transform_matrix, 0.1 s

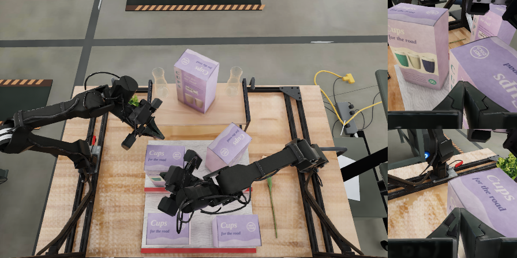R -120 107 284, 41 78 -48, 90 -44 5, 0. L 8 123 282, -44 -78 -44, -88 48 3, 0. Camera -303 11 1023, 42 1 -91, 0 -100 -1
right matrix: 0.175 0.895 0.410 -0.120 0.448 -0.443 0.777 0.107 0.877 0.048 -0.479 0.284; gripper: 0.000
left matrix: -0.189 -0.879 -0.438 0.008 -0.403 0.476 -0.782 0.123 0.896 0.029 -0.444 0.282; gripper: 0.000

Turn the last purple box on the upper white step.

right matrix: 0.170 0.897 0.407 -0.121 0.452 -0.439 0.777 0.106 0.876 0.052 -0.480 0.294
left matrix: -0.187 -0.885 -0.426 0.008 -0.410 0.465 -0.785 0.122 0.893 0.028 -0.450 0.294
